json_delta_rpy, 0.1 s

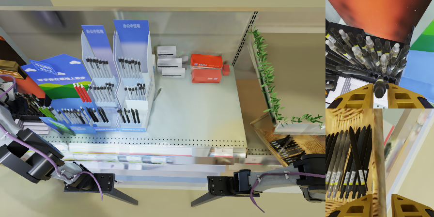R 60 -654 71, 51 -43 -74, -83 -47 -30, 15. L 273 582 325, 61 21 -76, 27 -96 -5, 10. Camera -121 -28 1033, 48 3 -88, 3 -100 -2

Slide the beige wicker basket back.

{"right": {"position": {"x": 2.1, "y": 2.2, "z": 0.5}, "rotation": {"roll": 0.0, "pitch": 0.0, "yaw": -0.5}, "grip": 0.00}, "left": {"position": {"x": 1.6, "y": 2.7, "z": -1.9}, "grip": 0.00}}
